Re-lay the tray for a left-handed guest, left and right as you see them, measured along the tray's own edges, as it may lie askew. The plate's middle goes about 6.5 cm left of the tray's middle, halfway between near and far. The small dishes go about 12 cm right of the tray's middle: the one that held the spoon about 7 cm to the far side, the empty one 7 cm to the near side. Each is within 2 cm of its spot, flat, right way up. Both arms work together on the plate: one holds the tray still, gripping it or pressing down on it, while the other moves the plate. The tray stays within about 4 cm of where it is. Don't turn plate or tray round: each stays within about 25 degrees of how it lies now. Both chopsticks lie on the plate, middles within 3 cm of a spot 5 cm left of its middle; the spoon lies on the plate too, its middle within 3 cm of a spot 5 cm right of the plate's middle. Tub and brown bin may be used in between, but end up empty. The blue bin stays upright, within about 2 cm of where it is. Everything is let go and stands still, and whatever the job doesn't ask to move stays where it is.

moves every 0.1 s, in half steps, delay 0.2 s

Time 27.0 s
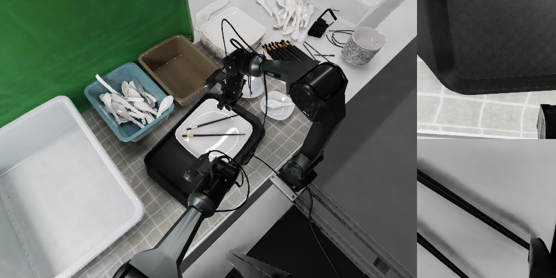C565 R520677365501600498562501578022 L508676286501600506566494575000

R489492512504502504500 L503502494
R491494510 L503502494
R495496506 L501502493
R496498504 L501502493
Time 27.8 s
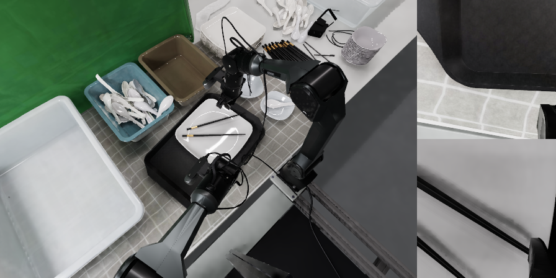C565 R519676366500600500563500578022 L509677285501600502561498579000

hold
R499522504 L506524503
R497540506501498501500 L509542502
R499542504 L509544502501502499500
R503540500 L506544503
R504532498 L503538503
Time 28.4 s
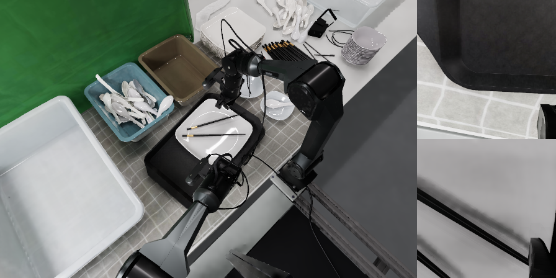C565 R518679367499600501563500578022 L509681285500600501562499579000

R504528496 L503536503
R504526496 L501532501
R505520494 L501524501
R504518496 L501522501
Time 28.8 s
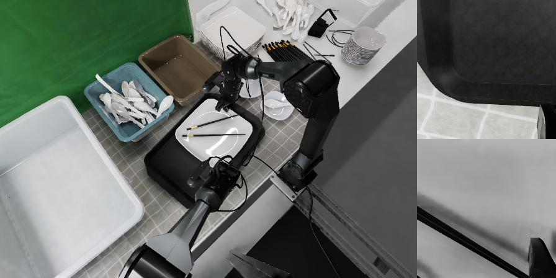C565 R518684367499600501563500578022 L510687285500600501562499579000

R505518494 L500520500
R505518494 L500522500
R505520494 L500524500
R505516494 L500524500
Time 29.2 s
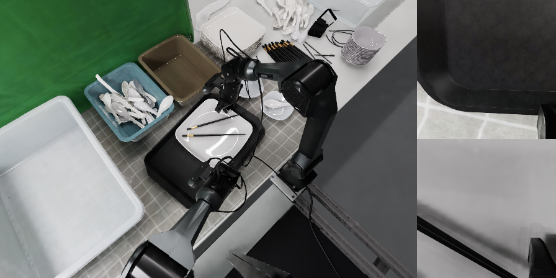C565 R518686367499600501563500578022 L510689285501600502562498579000

R505510494 L500524500
R505506494 L500524500
R505506494 L500524500
R505506494 L500524500
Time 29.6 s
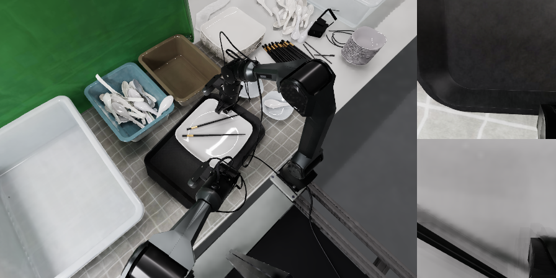C565 R518688367499600501563500578022 L510689285501600502562498579000

R505506494 L500524500
R504504496 L500524500
R503502497 L500524500
R503502497 L500524500
L500524500
L500524500
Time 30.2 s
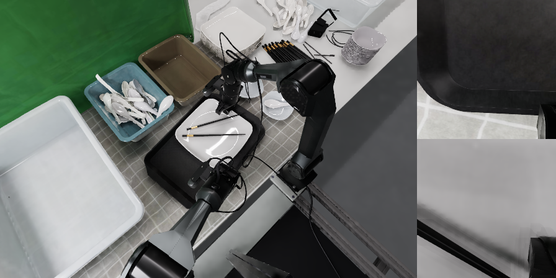C565 R519688367499600501562500578022 L510689285501600502562498579000

L500524500
L500524500
L500524500
L500524500
R497500495 L500524500
R494500489 L500524500
R488500481496500504500 L500524500
R480496477493500507500 L500524500
R470494465488500513500 L500524500
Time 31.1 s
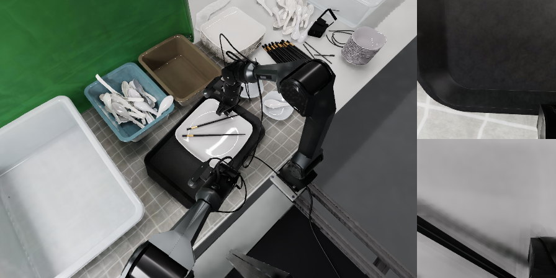C565 R519689366500600500562500578022 L510689285501600502562498579000

R461492451482498517500 L500524500
R456492441485498514500 L500524500
R453490436489498512500 L500524500
R453490436493498507500 L500524500
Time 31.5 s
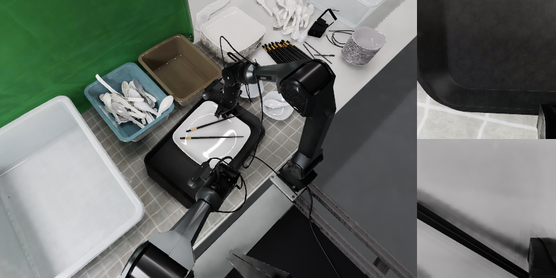C565 R516689361495600494563508578022 L510689285501600502562498579000

R453490436497500506500 L500524500
R454490440 L500524500
R457490446 L500524500
R465490458 L500524500
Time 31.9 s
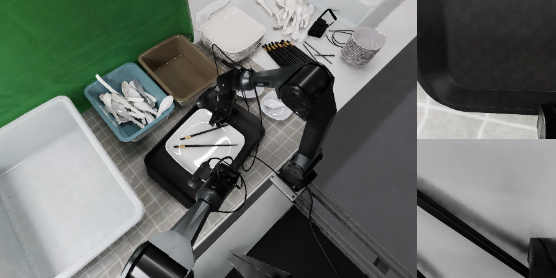C565 R511689352493599490561513578022 L510689285501600502562498579000

R468488466 L500524500
R471488469 L500524500
R473488470 L500524500
R475490474 L500524500
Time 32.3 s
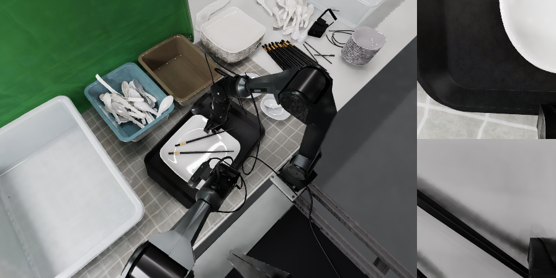C565 R507690345493599490561512578022 L510689285501600502562498579000

R479490478 L500524500
R479490481 L500524500
R481490480 L500524500
R479490478 L500524500
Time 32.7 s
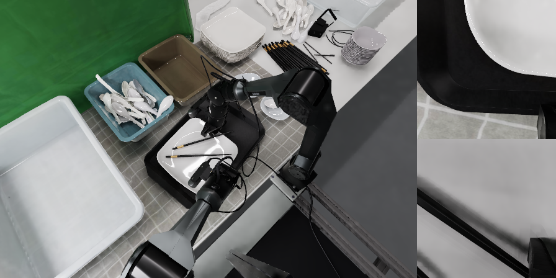C565 R504689342493599490562512578022 L510689285501600502562498579000

R481490483 L500524500
R485490489 L500524500
R487490494 L500524500
R488490495 L500524500
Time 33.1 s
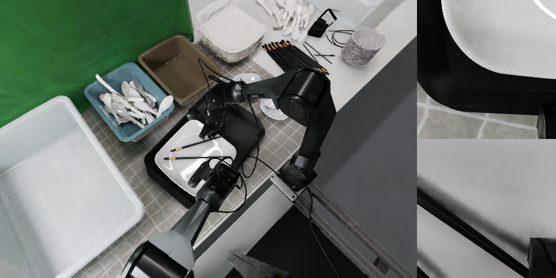C565 R503690340493599490562512578022 L510689285501600502562498579000

R488490495 L500524500
R488490495 L500524500
R488490495 L500524500
R491492498 L500524500
R493494499 L500524500
R496496502 L500524500
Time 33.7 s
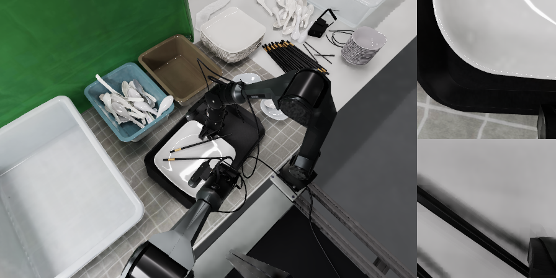C565 R502689339492599490561513578022 L510689285501600502562498579000

R496496502 L500524500
R496498502 L500524500
L500524500
L500524500
R503490508499496501505 L500496500
R508482512500494500505 L500468500
R510470509501484499508 L497434503507512498514
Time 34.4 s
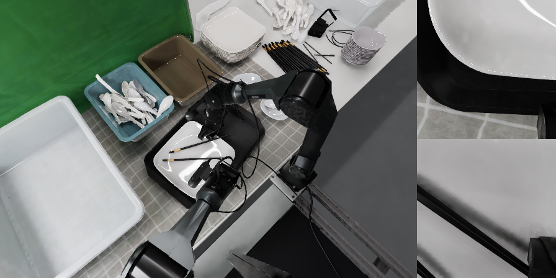C565 R502688339491599490561513578023 L510689285501600502562498579000

R513464506503478497506 L495400506514522499506
R514460502504472496508 L492390509524540497505
R514460502505470494506 L488394511532554497500
R511464497505468491508 L482402514537562498508
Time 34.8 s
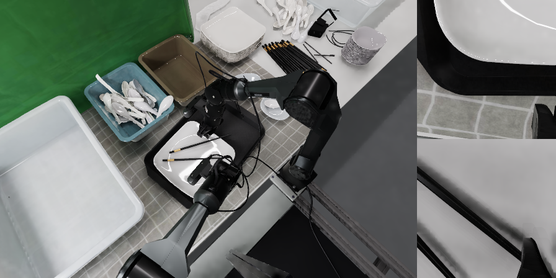C565 R500683340489599490556514582033 L510679286503600505566494575006

R507466493505468491506 L479408514538564499507
R499472486505468491508 L474412517540564498509
R493478481507468493506 L467414519542564498506
R489488477507468493508 L446410516541548499511
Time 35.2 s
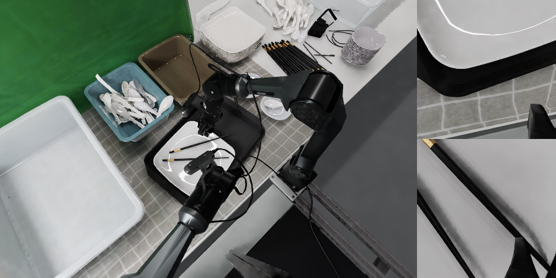C565 R499676339491599491543512590043 L509663287510597521586481547015

R487494475507468493506 L430408509541532499509
R486500474507468493508 L401414502538508499514
R486504474508468491506 L380422499538492499510
R485510475507468490508 L366432487538482502515
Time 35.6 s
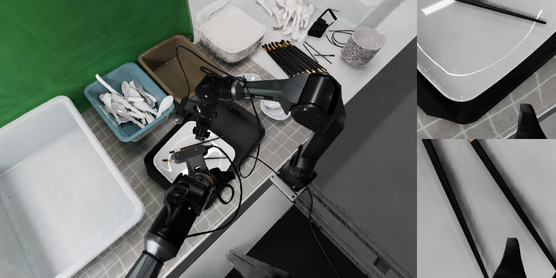C565 R495672334492599493528509596054 L500649289518591537594473519029

R486516477507470490506 L363440479539480505511
R486520477507470490508 L364448463540478509515
R486522477507470490506 L363454452542476513510
R485524478507468490508 L366464439542474519514
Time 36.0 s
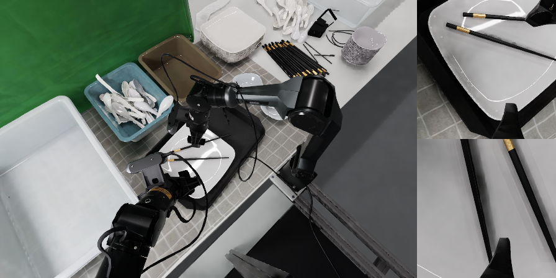C565 R490672329493600495512506599064 L478638285514582555592469523048

R485524478508468491506 L369472428544472523510
R485528481509468490508 L375484417544468532515
R485530481509470490506 L380494409543466536511
R492524490508478491500 L391508402540462542514
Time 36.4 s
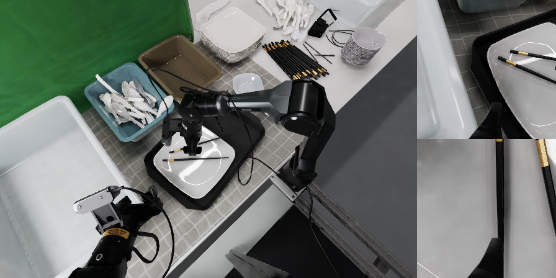C565 R486674323495600497496503600074 L457633274497569572590471532067

R501518501504488493500 L401518398538460548510
R508514510504494493500 L415528400535458551513
R509514511503496494500 L423538404530456554509
R509514511503496494500 L434546411526456555512
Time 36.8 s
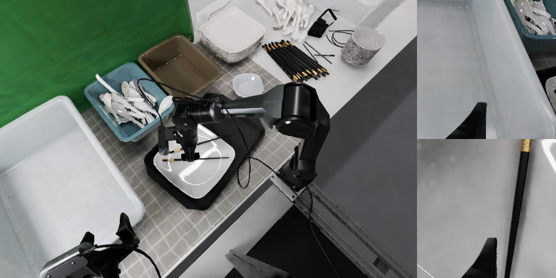C565 R483676320496600499487501599078 L440636256467548581587482546085

R509514511504496493500 L442550418520454558508
R509512508503496494500 L465528449512470543500
R506508505 L483506480507486525500
R503504503 L497490497505496512500
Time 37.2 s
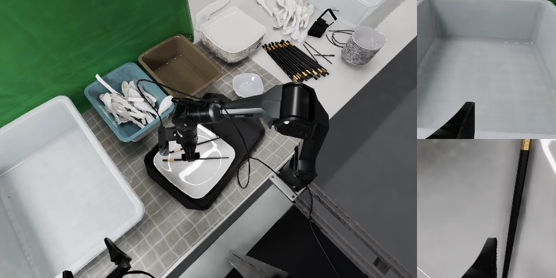C565 R483677321498600500485500599078 L428646241437525574575498566098

R504502501 L499488501505498507500
L499490501503498505500
L497492500503498505500
L497494500
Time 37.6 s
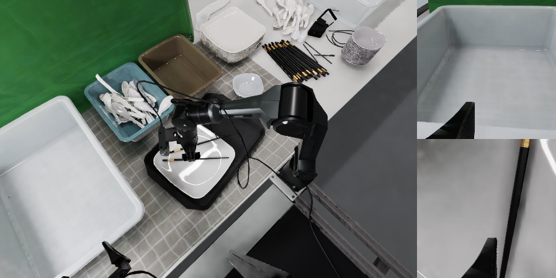C565 R484677321498600500484500599078 L427646239434520572574501568098

hold
hold
hold
hold
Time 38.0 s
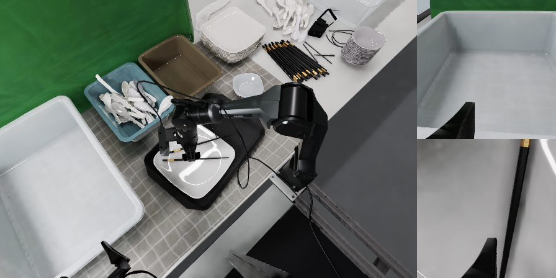C565 R484677321498600500484500599078 L427645239433518572573502568098

hold
hold
hold
R500520500
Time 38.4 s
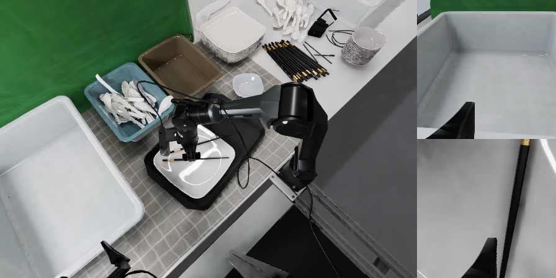C565 R484677321499600500484500599078 L427645240433518572573502568098

R504542501500498500500
R503556500
R499558501
R494548500
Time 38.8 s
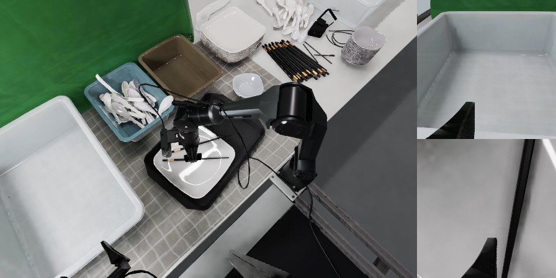C565 R485681321500600500483500599078 L427645240433518572573502568098

R493538502
R493524502
R494512500
R496506502
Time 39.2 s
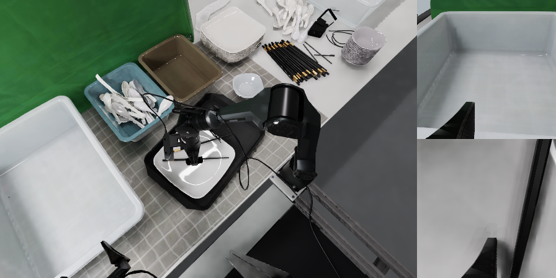C565 R486688321500600500483500599078 L427645240433518572573502568098

R497504500
R497504500
R497504500
R497504500500498500460
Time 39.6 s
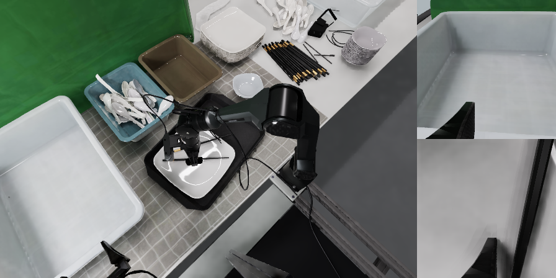C565 R485689321500600500483500599078 L427645240433518572573502568098

R497502500500498500460
R497500500500500500460
R497500500500500500460
R497500500500500500469
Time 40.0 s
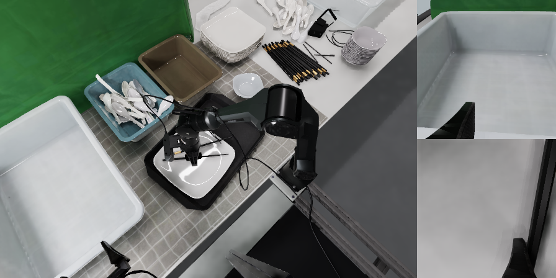C565 R485689321500600500482500598038 L427645240433518572573502568098

R499500499500500500488
R500500497500502500494
R500500500499502499495
R500500500499502499495
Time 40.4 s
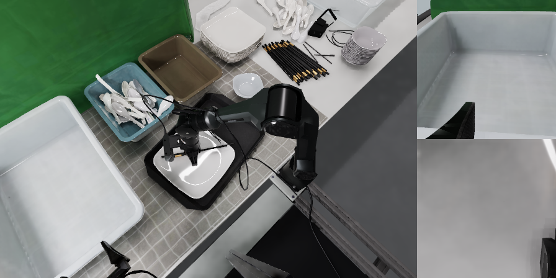C565 R485689322499600500481500598006 L427645240433518572573502568098

R501480499
R501458499
R501440499
R501426499
R500442500
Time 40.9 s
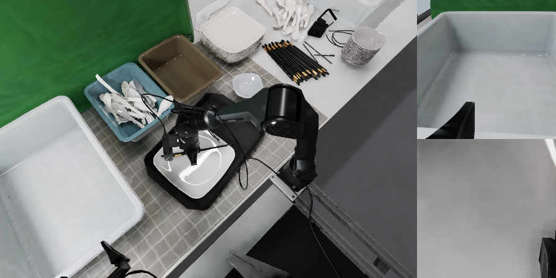C565 R485687322501600500482500598006 L427645240433518572573502568098

R500462500
R501478499
R501482499
R500482500
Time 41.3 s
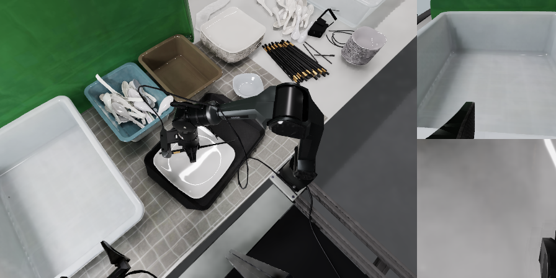C565 R485681322501600500482500598006 L427645240433518572573502568098

R500482500
R500486500
R500492500
hold
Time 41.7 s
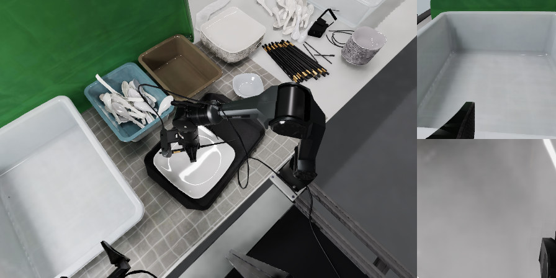C565 R485680322500600500482500598006 L427645240433518572573502568098

hold
hold
hold
R491500492500520500495
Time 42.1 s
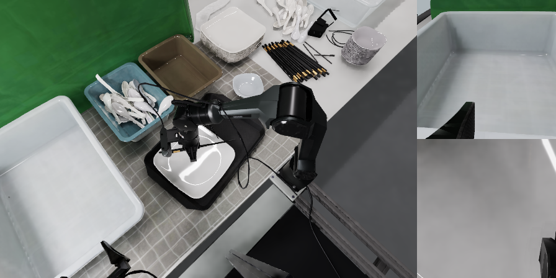C565 R485679322500600500482500598006 L427645240433518572573502568098

R483500482499538501495
R475500474499558501495
R473506467497566500495
R473510465497570497495
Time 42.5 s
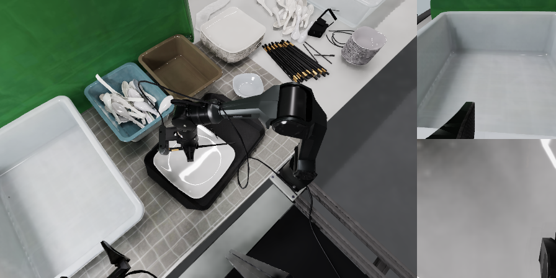C565 R483678321498600500494500600006 L427645240433518572573502568098

R474512463497570497495
R474514463497570497495
R474518466497572497495
R476536470498558496495
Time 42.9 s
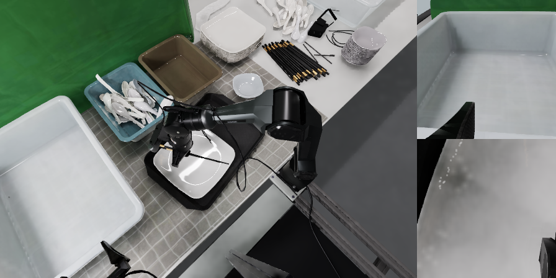C565 R478677316497600500532501595006 L427645240433518572573502568098

R479552473500542497495
R488558481500522497495
R489556488500510500495
R494542495
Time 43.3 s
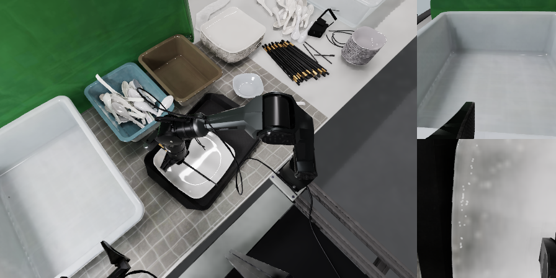C565 R475681312499600500559501581006 L427645240433518572573502568098

R498530496
R501520496
R504518496
R504518496
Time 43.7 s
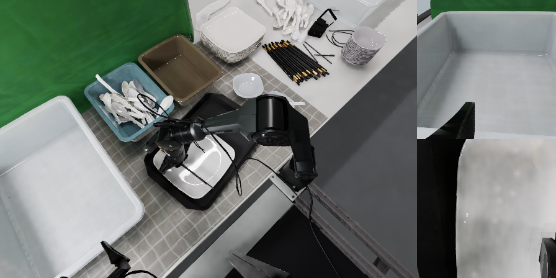C565 R474685311498600500561501579006 L427645240433518572573502568098

R504518496
R503514497
R501508499
R501506499
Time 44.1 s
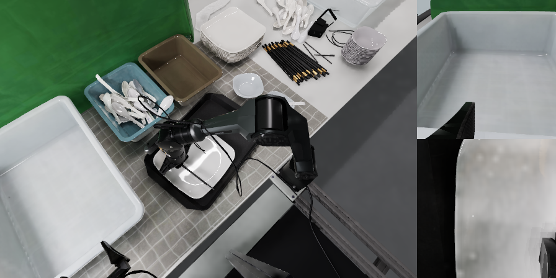C565 R474687311498600500561501579006 L427645240433518572573502568098

R501506499
R500506500
R501504501
R501504501
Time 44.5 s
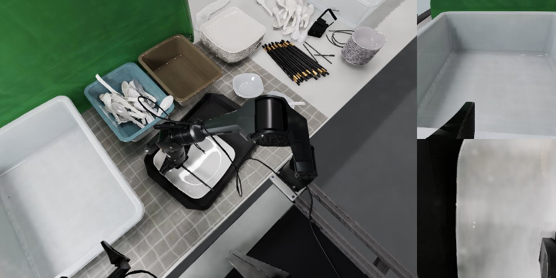C565 R474687311498600500562501578006 L427645240433518572573502568098

R501504501
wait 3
R500502500501498499515
R500502500501500499515
R500498500500500500510
R497488500
